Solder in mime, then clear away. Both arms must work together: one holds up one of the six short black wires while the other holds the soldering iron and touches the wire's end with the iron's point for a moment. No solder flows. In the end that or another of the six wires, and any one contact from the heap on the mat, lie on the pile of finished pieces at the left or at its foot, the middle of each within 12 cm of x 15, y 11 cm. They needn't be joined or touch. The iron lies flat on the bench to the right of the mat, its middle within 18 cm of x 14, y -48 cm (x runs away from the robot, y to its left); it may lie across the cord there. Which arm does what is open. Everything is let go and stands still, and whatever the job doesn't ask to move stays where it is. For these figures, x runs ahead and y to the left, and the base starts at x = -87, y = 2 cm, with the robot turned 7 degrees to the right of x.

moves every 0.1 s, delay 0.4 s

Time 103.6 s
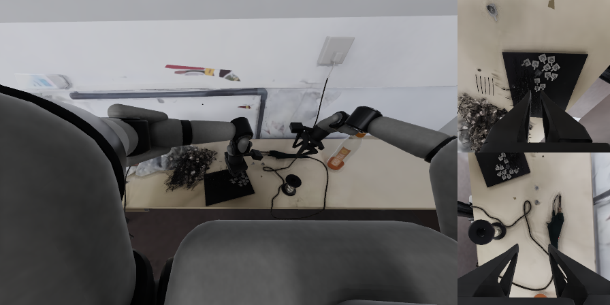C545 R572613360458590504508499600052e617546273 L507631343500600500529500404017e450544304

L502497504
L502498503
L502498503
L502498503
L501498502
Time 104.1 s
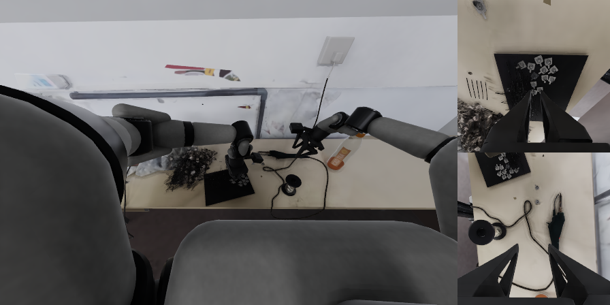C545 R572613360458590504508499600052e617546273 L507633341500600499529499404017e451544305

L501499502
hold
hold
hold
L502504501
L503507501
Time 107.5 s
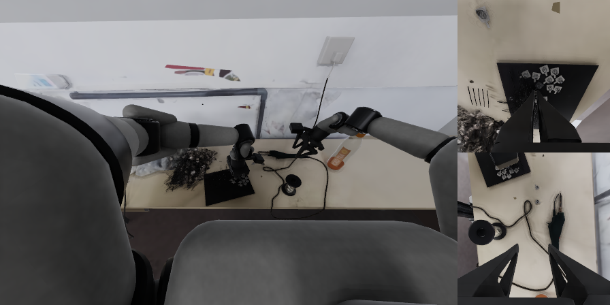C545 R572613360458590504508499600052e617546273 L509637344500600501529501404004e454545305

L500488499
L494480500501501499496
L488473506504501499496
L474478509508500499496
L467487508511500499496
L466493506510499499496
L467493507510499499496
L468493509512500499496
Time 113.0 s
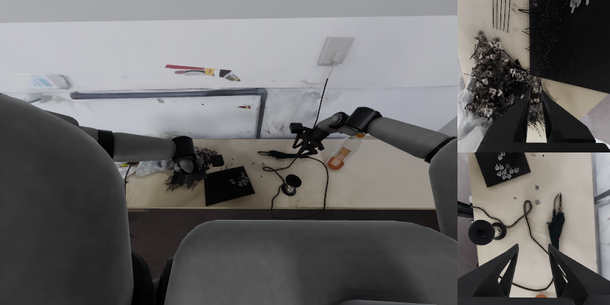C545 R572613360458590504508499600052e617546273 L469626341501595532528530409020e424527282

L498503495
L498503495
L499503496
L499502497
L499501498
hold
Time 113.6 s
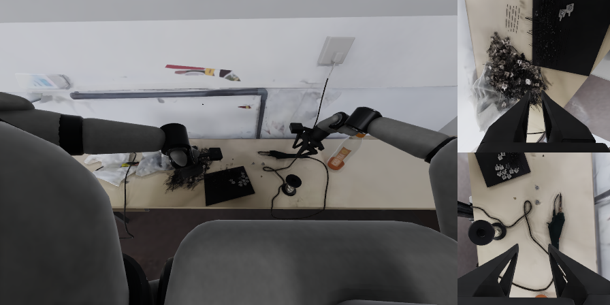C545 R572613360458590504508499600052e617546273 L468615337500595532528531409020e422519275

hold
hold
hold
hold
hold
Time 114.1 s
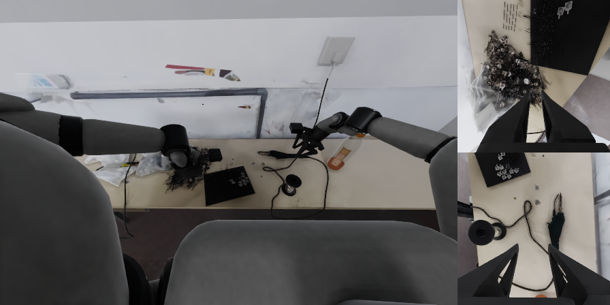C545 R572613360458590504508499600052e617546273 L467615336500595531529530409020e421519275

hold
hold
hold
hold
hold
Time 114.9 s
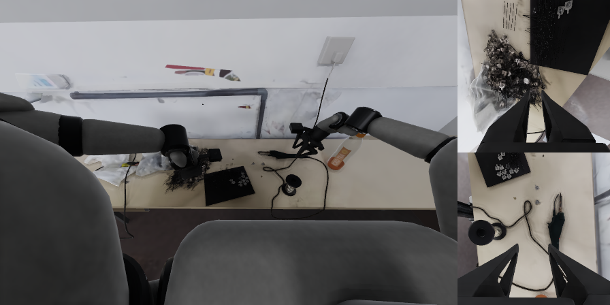C545 R572613360458590504508499600052e617546273 L467615336500595531529530409020e421519275

done
